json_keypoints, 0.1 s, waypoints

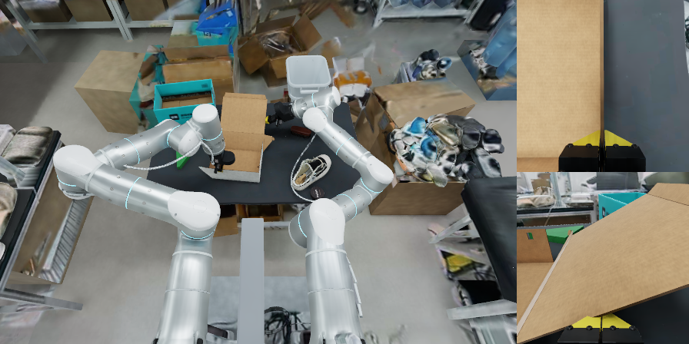R 949 -31 107, 11 84 -53, 99 -14 -1, 0. L 632 206 87, 0 0 -100, -99 13 0, 3. Camera -117 -18 1266, 53 2 -85, 0 -100 -2
{"right": {"points": [935.5, -132.3, 170.6, 938.9, -29.9, 107.4, 958.7, -32.6, 107.2]}, "left": {"points": [632.2, 205.7, 207.3, 620.3, 207.0, 87.3, 642.8, 204.1, 87.2]}}

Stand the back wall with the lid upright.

{"right": {"points": [926.3, -132.6, 185.4, 930.3, -30.0, 122.7, 950.1, -32.7, 122.7]}, "left": {"points": [630.9, 206.6, 205.3, 620.6, 208.0, 85.3, 640.4, 205.3, 85.3]}}
